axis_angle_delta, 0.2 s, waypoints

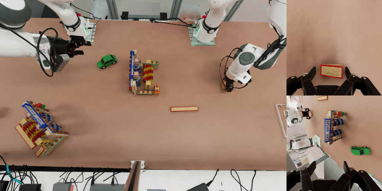R 403 -264 373, -46 59 -66, 10 -71 -70, 82. L 434 632 13, 0 26 -96, 100 -4 -1, 88. Camera 839 24 935, -32 0 -95, -1 100 0

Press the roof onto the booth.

right position: 0.0 0.0 0.0; gripper: 8.2
left position: 0.1 -0.3 0.0; rotation: -0.49 -0.85 -0.19 0.6; gripper: 8.8
